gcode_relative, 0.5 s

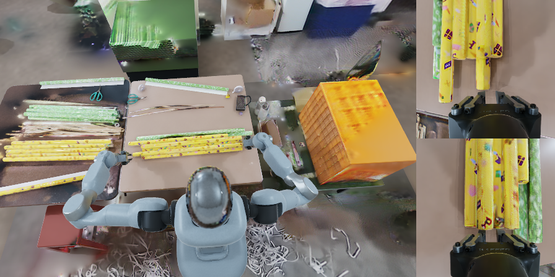R 525 -269 21, 41 20 -89, 91 3 42, 20. L 475 515 20, 42 -17 -89, -91 -4 -42, 20. Camera -141 5 1435, 45 -2 -89, -7 -100 -1

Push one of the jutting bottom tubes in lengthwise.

T1 G91 G1 X0.0 Y0.0 Z0.0 A0.0 B0.0 C0.0 S19.8
T2 G91 G1 X0.9 Y-31.1 Z0.3 A0.1 B0.0 C0.0 S20.1
